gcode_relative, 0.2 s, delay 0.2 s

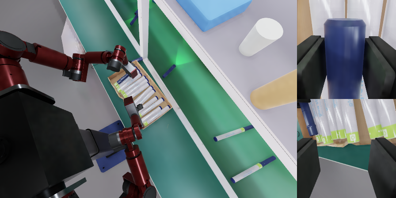R 374 46 160, 14 60 -78, -7 -78 -62, 38. L 466 286 49, 7 1 -100, 24 -97 0, 26. Camera 344 -169 940, 16 25 -96, 87 -49 2

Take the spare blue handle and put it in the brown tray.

T1 G91 G1 X0.0 Y0.0 Z0.0 A0.0 B0.0 C0.0 S37.4
T2 G91 G1 X0.0 Y0.0 Z0.0 A0.0 B0.0 C0.0 S20.0
